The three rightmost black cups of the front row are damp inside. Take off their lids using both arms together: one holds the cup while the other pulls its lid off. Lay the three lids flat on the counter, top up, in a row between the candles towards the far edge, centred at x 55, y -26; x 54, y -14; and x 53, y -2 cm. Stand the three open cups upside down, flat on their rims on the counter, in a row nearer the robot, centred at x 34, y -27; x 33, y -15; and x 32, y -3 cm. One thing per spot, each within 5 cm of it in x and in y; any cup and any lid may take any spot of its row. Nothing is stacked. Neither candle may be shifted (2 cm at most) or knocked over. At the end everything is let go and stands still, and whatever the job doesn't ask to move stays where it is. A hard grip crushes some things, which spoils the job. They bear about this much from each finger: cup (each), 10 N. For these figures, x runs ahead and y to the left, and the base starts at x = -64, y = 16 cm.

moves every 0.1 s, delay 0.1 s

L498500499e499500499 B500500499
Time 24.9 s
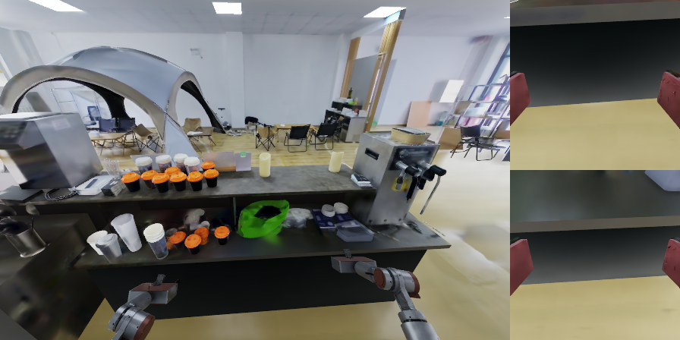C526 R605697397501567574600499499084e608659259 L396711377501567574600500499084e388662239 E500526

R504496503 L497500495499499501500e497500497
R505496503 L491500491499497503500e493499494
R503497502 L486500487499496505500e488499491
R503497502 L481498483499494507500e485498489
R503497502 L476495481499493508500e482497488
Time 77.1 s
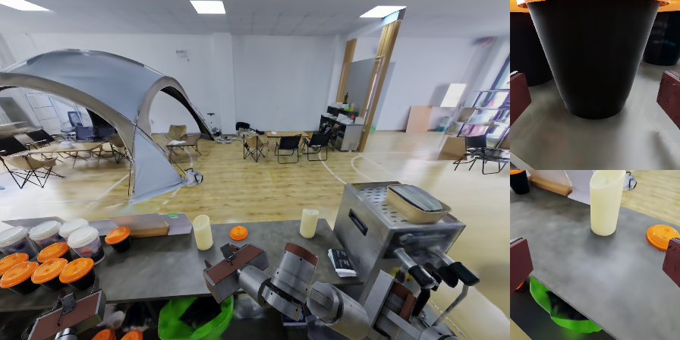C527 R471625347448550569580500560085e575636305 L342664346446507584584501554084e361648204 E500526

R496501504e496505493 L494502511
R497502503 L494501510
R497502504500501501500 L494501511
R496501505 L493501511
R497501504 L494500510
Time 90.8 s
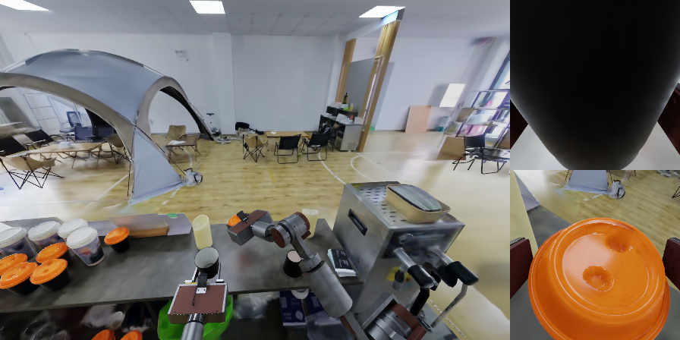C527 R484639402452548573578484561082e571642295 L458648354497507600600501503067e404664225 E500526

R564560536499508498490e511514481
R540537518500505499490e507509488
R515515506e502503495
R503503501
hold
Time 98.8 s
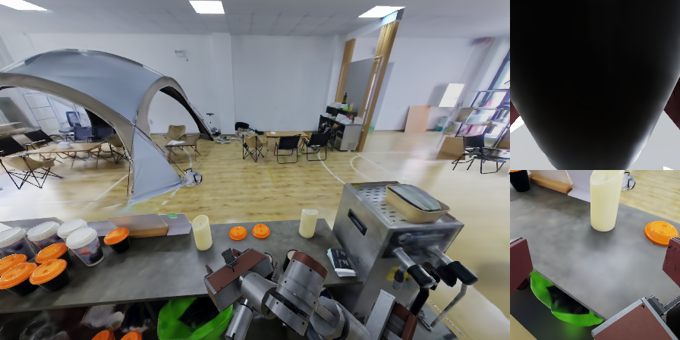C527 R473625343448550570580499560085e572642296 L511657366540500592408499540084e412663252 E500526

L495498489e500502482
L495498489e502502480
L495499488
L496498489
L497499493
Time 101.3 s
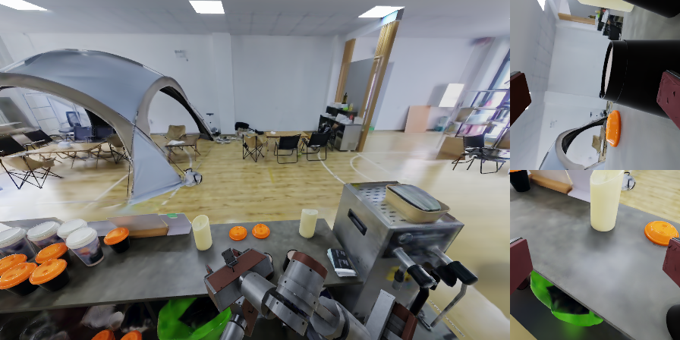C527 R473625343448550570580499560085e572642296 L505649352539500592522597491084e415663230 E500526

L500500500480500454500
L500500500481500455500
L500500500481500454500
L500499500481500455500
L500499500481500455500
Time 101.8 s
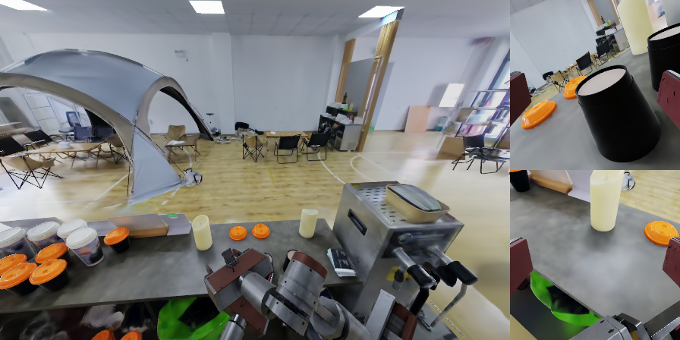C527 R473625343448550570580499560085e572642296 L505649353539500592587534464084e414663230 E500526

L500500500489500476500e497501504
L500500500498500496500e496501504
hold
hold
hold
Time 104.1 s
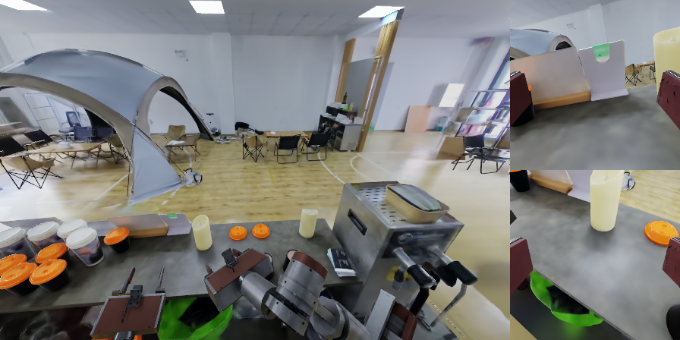C527 R473625343448550570580499560085e572642296 L408643347486484598597519517084e349649229 E500526

L462518507495494497500e495494483
L444525506494492496500e493491476
L429529503493490495500e492487470
L417527499493488494500e492485467
L412525492494487493500e492483465
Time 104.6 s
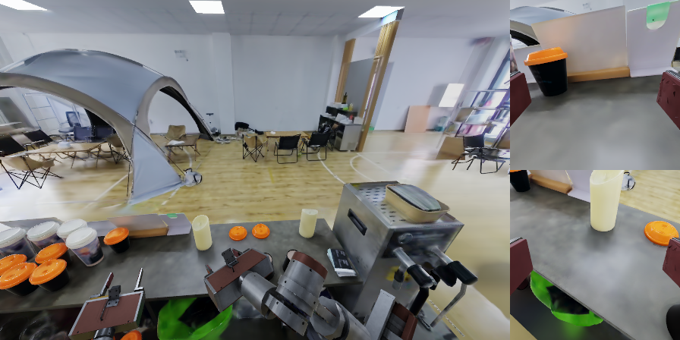C527 R473625343448550570580499560085e572642296 L380654350472495596595513529084e346645218 E500526

L408520485496487493500e492480465
L410513480497488493500e493479466
L418507477498489494500e494479469
L433502478499490495500e496483476
L448498482499493497500e497486482
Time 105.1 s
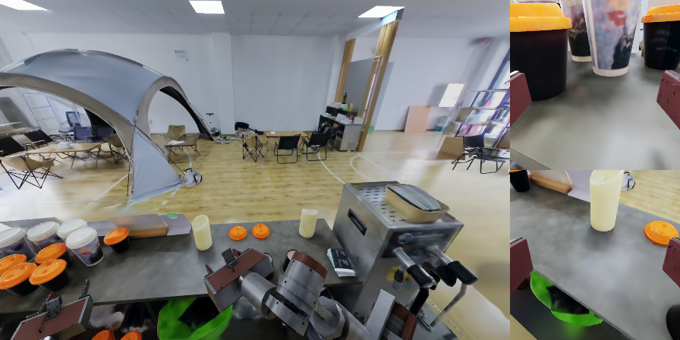C527 R473625343448550570580499560085e572642296 L334661341451505587587503549084e343635202 E500526

L469497489500496498500e499491489
L490500496e500497497
hold
hold
hold
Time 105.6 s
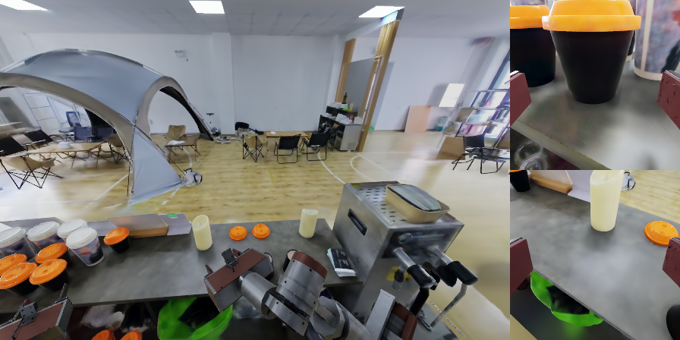C527 R473625343448550570580499560085e572642296 L323660337447507584585501553084e342632198 E500526

hold
R499500501 L497502504
R497501503 L494503509
R497501504 L493503511
R496501504 L493504512
R496502504e503494509 L493504512
R496502504e504493511 L493504511
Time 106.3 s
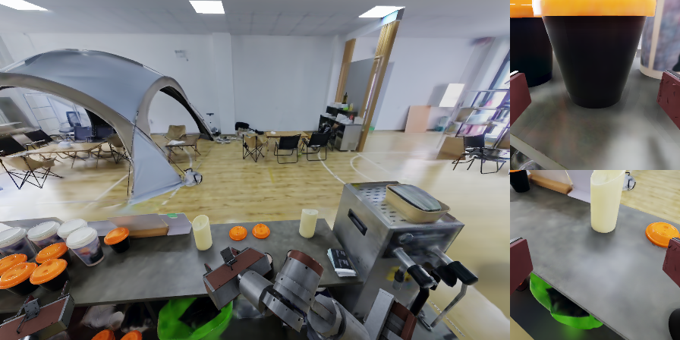C527 R471625344448550569580500560085e572642296 L320663342447507584585501553084e341633202 E500526

R496501504500500500500 L493504511
R497501505 L493503512
R496501505 L494503512
R496501504 L494503511
R497502504e503495507 L493501510
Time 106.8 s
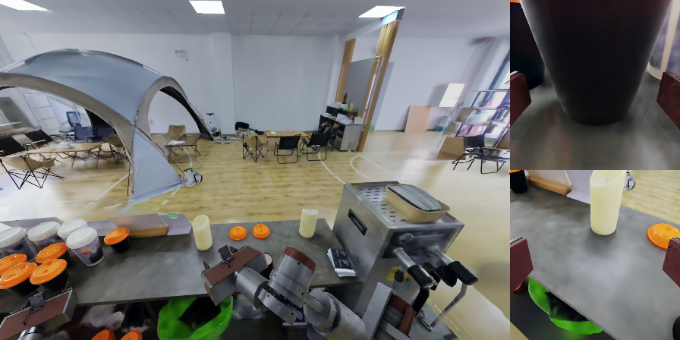C527 R470626347449550570580499560085e572640299 L316665347447507584585501553084e339635207 E500526

R496501504e503495508 L493501511
R497501505 L494501511
R497501504499499500500 L494500510
R498501502 L496500507
R498501503 L499500503500500500495
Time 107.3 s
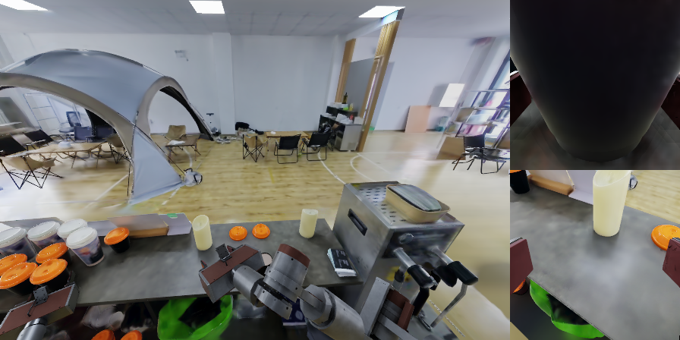C527 R468627348448550569580500560085e572638301 L313666353447507584585501553084e338635212 E500526

R497501504 L500500501500500500495
R498500503 L500500500500500500495
L501499500500500500495
L501499500500500500495
L500500500500500500495
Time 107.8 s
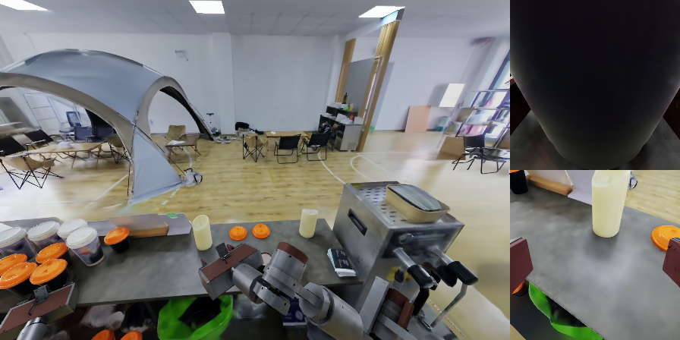C527 R467628349448551569580500560085e572638301 L313666353447507584584501554076e338635212 E500526

L500500500500500500495
L500500500500500501495
L500499500500500500495
L500500500500500500495
L500500500500500500495
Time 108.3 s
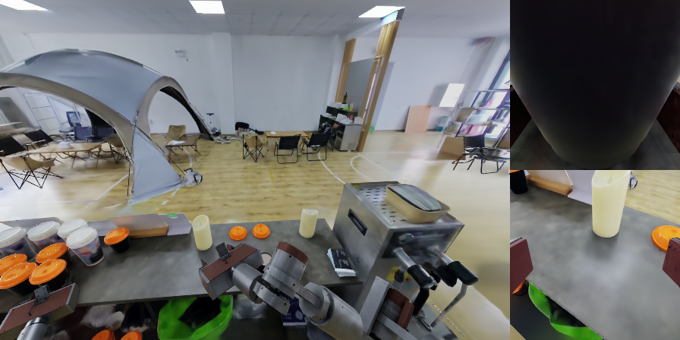C527 R467628349448551569580500560085e572638301 L313666353447507584585501553067e338635212 E500526

hold
hold
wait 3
L500500500500500500495
L500500500500500500508
hold
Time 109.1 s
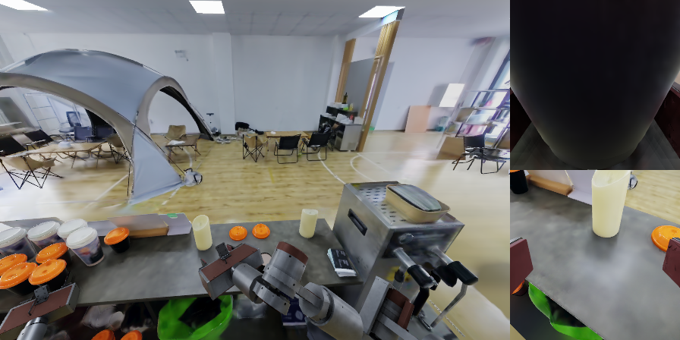C527 R467628349448551569580500560085e572638301 L313666353447507584585501553065e338635212 E500526

hold
hold
L501496500
L502493499
L502493498
L501494498
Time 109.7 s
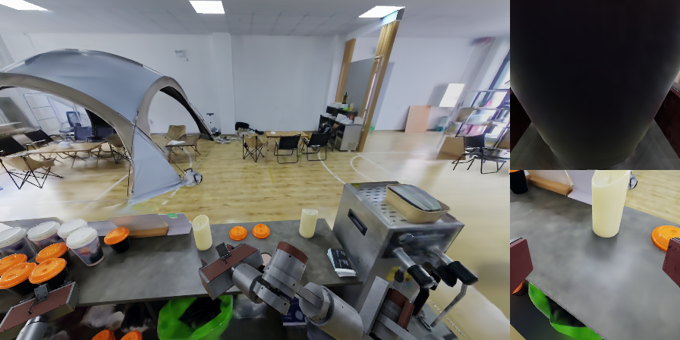C527 R467628349448551569580500560085e572638301 L314664353447507584585501553065e338635212 E500526

L501494498
L501495498
L500496499
L500496499
L501496499
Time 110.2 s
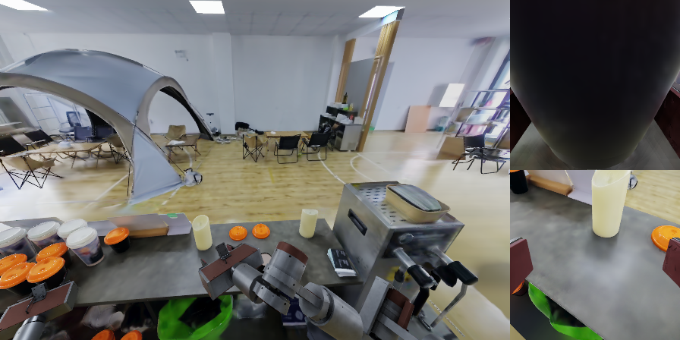C527 R467628349448551569580500560085e572638301 L314662352447507584585501553065e337634211 E500526

L501496499
L500497499
L500497499
L500497499
L500498499
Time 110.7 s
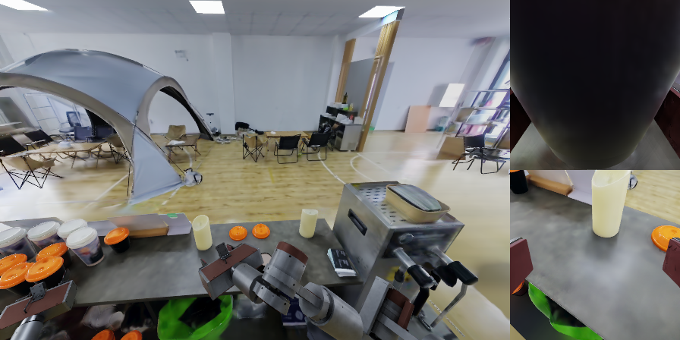C527 R467628349448551569580500560085e572638301 L314660352447507584585501553065e337634210 E500526

L501498499
L501497500
L500497500
L500497499
L500498499
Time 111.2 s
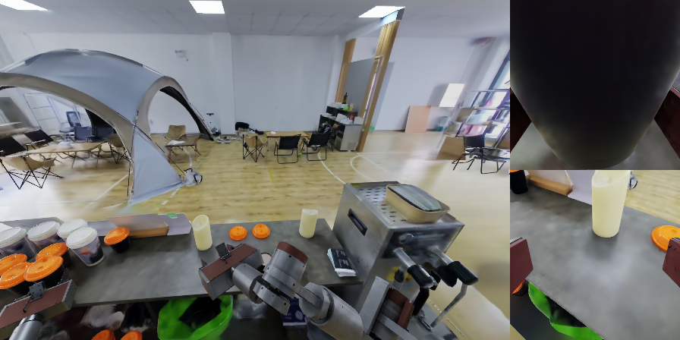C527 R467628349448551569580500560085e572638301 L315659352447507584585501553065e337633210 E500526

L500498499
L501497499
L501497499e504502497
Le504503498
hold
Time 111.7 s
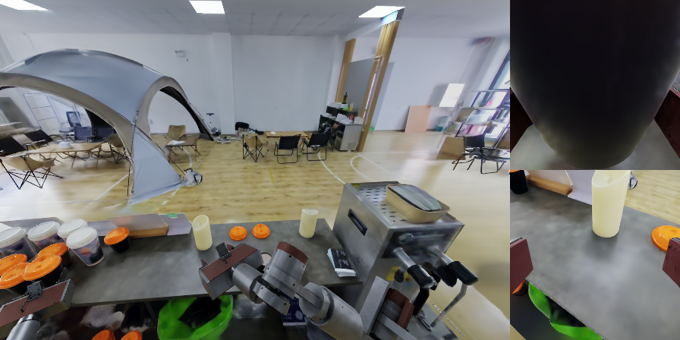C527 R467628349448551569580500560085e572638301 L315657351447507584585501553065e337634209 E500526

hold
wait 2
L504501500e502502501
L516504499500499501500e507508504
L531507499500497502500e513516509
L546507498501496503500e520522514
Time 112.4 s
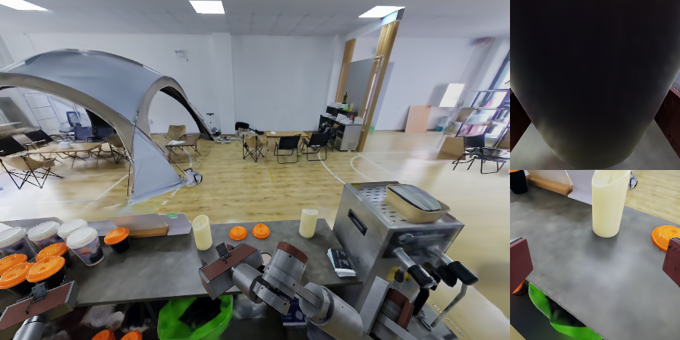C527 R467628349448551569580500560085e572638301 L319659350446507584584502554065e340636210 E500526

L557503496501495502500e525526517
L565499494501495501500e529528520
L565493492501495501500e531527522
L563488491501495500500e532525523
L557485489501495498500e531522524
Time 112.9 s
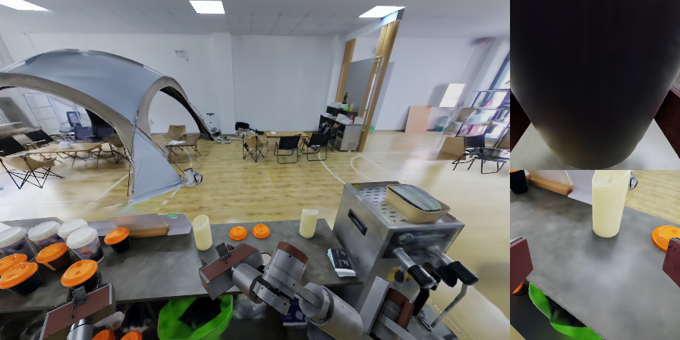C527 R467628349448551569580500560085e572638301 L351659347438503579579505562065e353649219 E500526

L550484489501496498500e528518522
L537486491501497498500e523513518
L521492494e514507511
L507497498e506503505
hold
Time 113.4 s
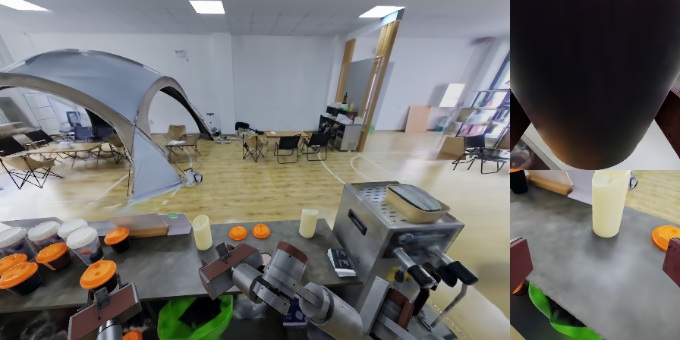C527 R467628349448551569580500560085e572638301 L371653342434504575575503566065e364657227 E500526

hold
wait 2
L510502504499502500500e507503501
L539508515498509499500e520507503
L575512527496518498500e534512505
L605510532496524497500e545514507
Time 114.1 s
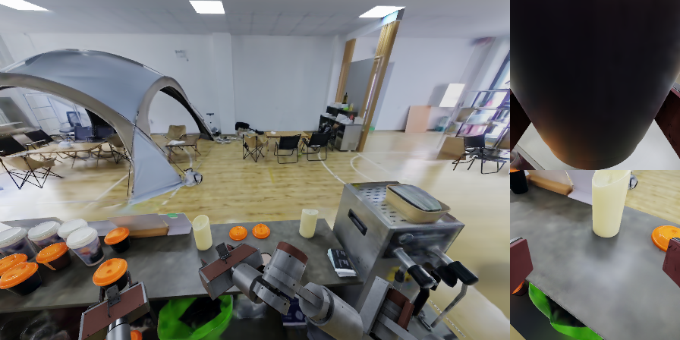C527 R467628349448551569580500560085e572638301 L383655347442507581581504558065e370659228 E500526

L625502531498528497500e553513509
L632491526500529498500e554510509
L623482517503526498500e551507510
L602477509504522498500e541503508
L560483503503513499500e524501505
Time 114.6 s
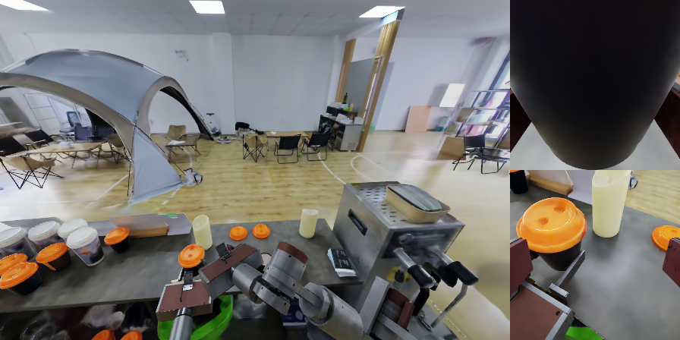C527 R467628349448551569580500560085e572638301 L447653360488509599599502512065e395664232 E500526

L523492500501505499500e510500502
L505498500
hold
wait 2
R496501503502499499500
R491503505504498497500
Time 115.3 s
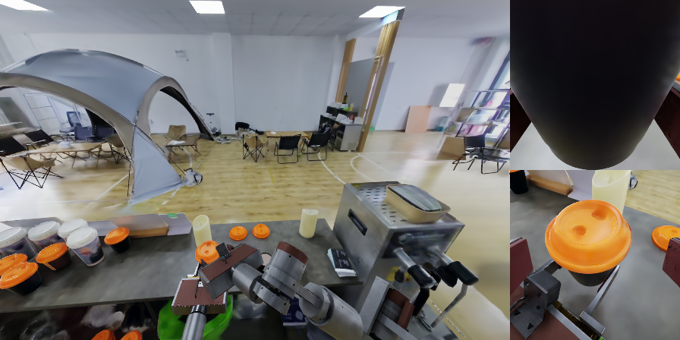C527 R467628350448550569580500561085e572638302 L458650360496507600600501504065e400664233 E500526

R490503506504497495500
R490502507504497495500 Le506499493
R491502507504497496500 Le507499492
R491502506504497496500
R491502507504497496500e493501496
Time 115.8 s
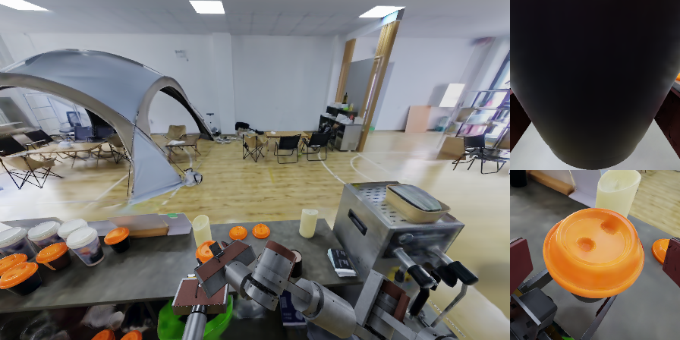C527 R462629353448549570576489564085e571635304 L458650361497507600600501503065e402664232 E500526

R490502507504497496500e492503493
R491503507502499498500
R491503507
R492503507
R492503508
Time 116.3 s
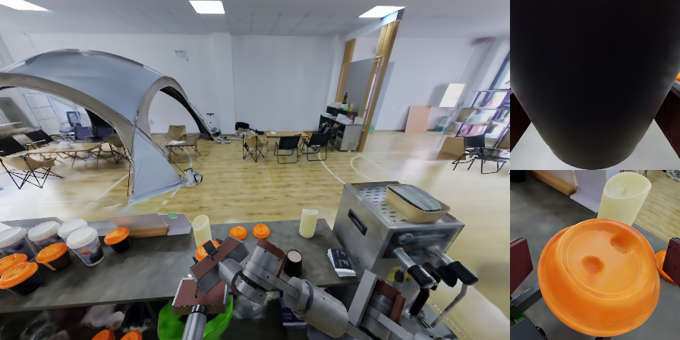C527 R457631357448549570573483566085e568635303 L458650361496507600600501503065e402664232 E500526

R495502505500500500483e495502494 Le504499496
R499500501500500500483e496504494 Le504499496
R500500499500500500489
R500500500500500500489
R500500500500500500489
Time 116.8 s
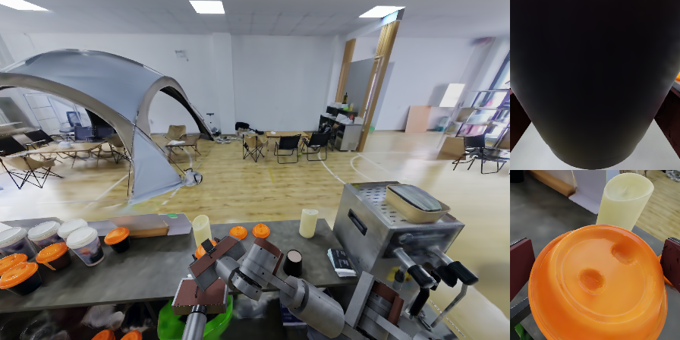C527 R456632359448548571573482566080e567635302 L458650361496507600600501504065e403664231 E500526

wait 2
R499499499498500502490
R497499498497500505490
R496498498497500506490
R497498498496500507490
R497497498497500505490
R497498498498500503490
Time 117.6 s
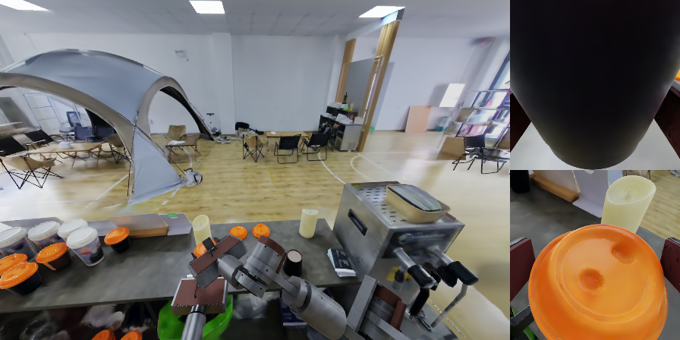C527 R455631359445547569574490566080e567637300 L457650361496507600600501504066e403664230 E500526

R498497498
R500498499
R502499500501500497490
R504499502503500493490e498491509
R503499502505500492490
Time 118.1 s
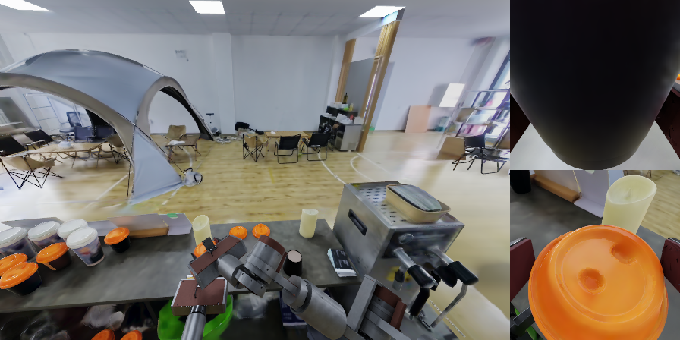C527 R455630359445548569574489566080e567636301 L458650360496507600600501504065e403664230 E500526

R503498502505500491490
R503497501504500493490
R503496502503500495490
R501495501e494501496
R500493500500501501490e494503493
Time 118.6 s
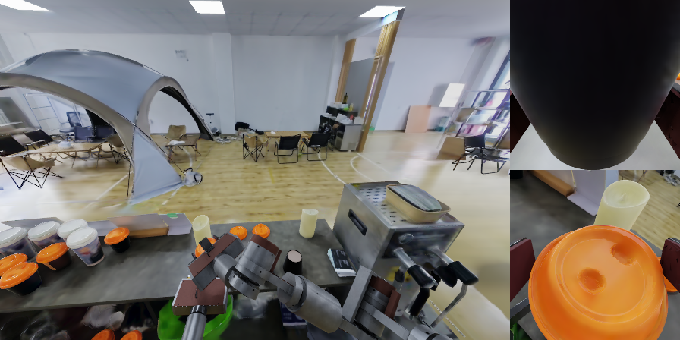C527 R456628359451549572571475566080e564632304 L458650360497507600600501503065e403664230 E500526

R498492499498501504490
R497491498498500504490
R498493498498500503490
R502495501 L500500498
R504495503 L500500495
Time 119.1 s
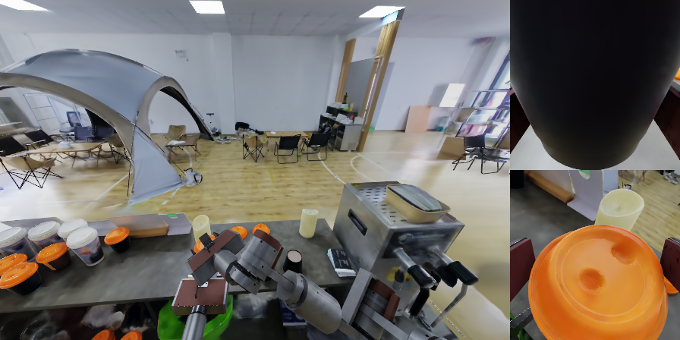C527 R456625359449549571573480566080e563633303 L458650360497507600600501503065e403664230 E500526

R504495503 L500500495
R503495502 L500500496
R503496502 L500500496
R503496503 L500500495
R503496502499500501490 L500499495
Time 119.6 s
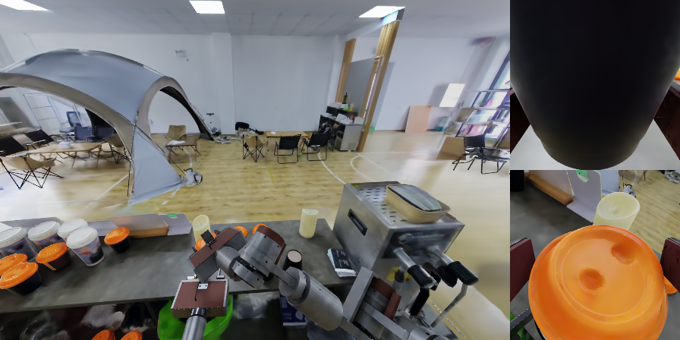C527 R457623360449549571573481566080e564632304 L458649358497507600600501503065e403664228 E500526

R503497502 L500499496e504499493
R503497502 L500500497e505499493
R502497502 L500500497
R501498501 L501499498
R504495503 L501496495
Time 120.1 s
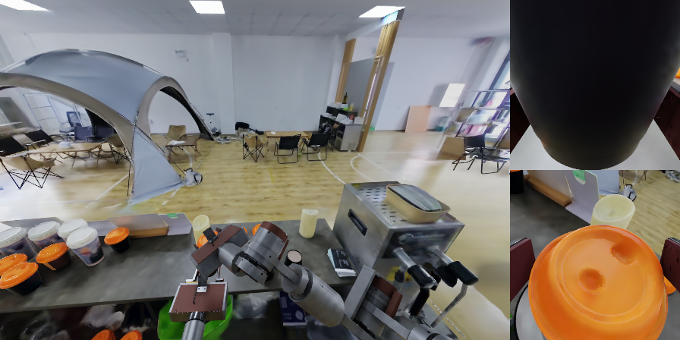C527 R458621361448549570573482566080e564632304 L458650356496507600600501504065e403664226 E500526

R507492505 L500494493
R505494503 L500496495
R502498501
hold
hold
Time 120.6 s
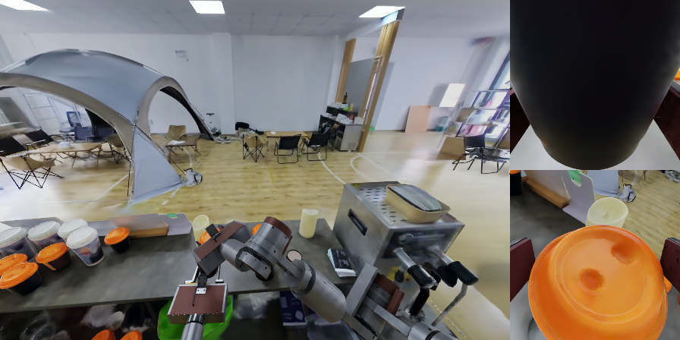C527 R460619362448549570573482566080e566631306 L458648354497507600600501503065e403663224 E500526

R507505511498503501490e502501500
R529517541497514502490e508505498
R560534575497526502490e516510496
R589550593497534502490e523515494
R612562592498537501490e527516492
R623564578500536498490e527516491
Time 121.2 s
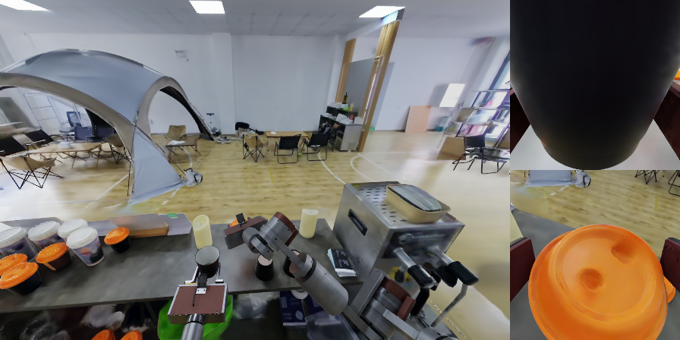C527 R490635395479551583594488532080e572635304 L458648354497507600600501503065e403663224 E500526

R620559559501532496490e524514491
R600548538501524495490e520511492
R562529519501514496490e513506495
R525511506500505498490e505502498
R504501501
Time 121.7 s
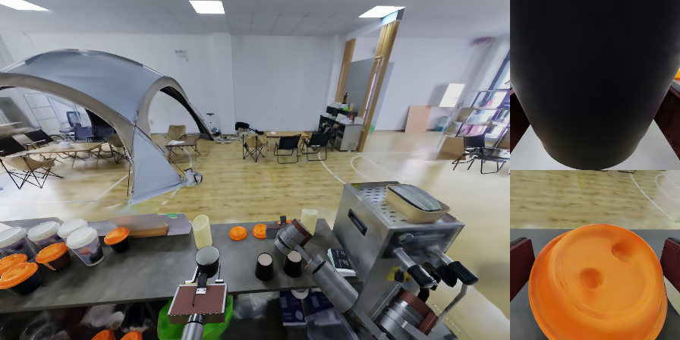C527 R538660418520550584598482488080e583641301 L458648354497507600600501503065e403663224 E500526

hold
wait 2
R501505500 L500500500499501523500
R501510501 L500500500499503545500
R501511501 L500500500499504549500
R501512500 L500500500498503550500
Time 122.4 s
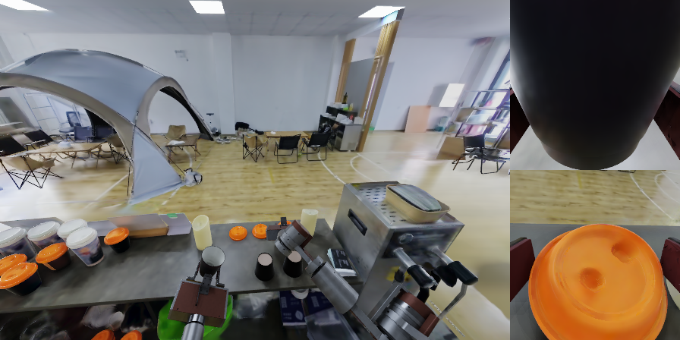C527 R539662418520550584598482488080e583642300 L458648354496507600590544500065e403664225 E500526

R501511500 L500500500498503549500e502500500
R500509500 L500499501498504549500e502499498
R500505500500500501514 L500499501499504549500
R500501500500500501505 L500500500499503549500
L500500500499503550500
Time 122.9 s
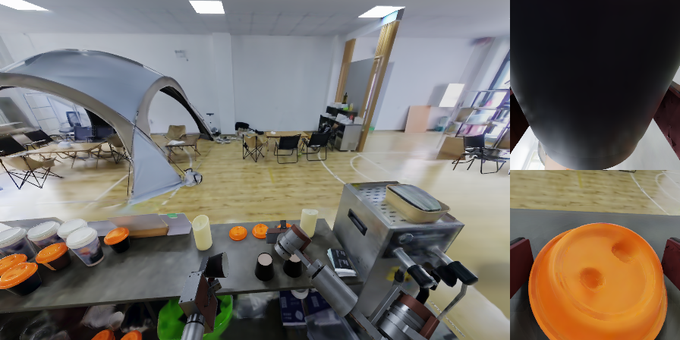C527 R538666418519550585598482488083e583643299 L458648354496506600513599494065e402664226 E500526

L500499500498504550500e502500498
R499496498 L500499500498504549500e504499496
R499492497 L500500500498503548500
R499495498 L500500500499502527500
R499495498 L500499500500502524500
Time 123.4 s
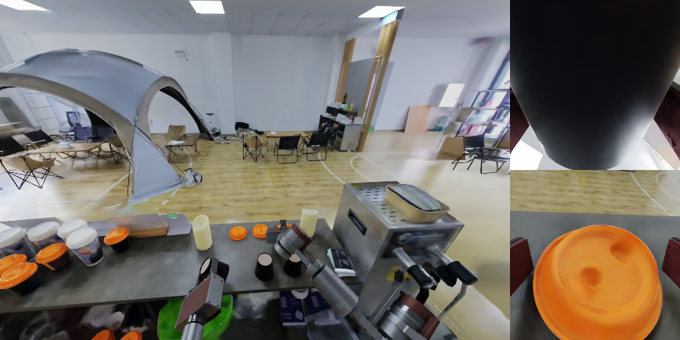C527 R538665418519550585598483488084e583643299 L458647354497506600430571493065e401664227 E500526

R499493497e504497505 L500500500499502536500e504499496
R500494498e505497505 L500500501499502529500e508499493
R501493499 L500500500499502525500
R500494498 L500500500499502527500
R500494499 L500500500499502525500
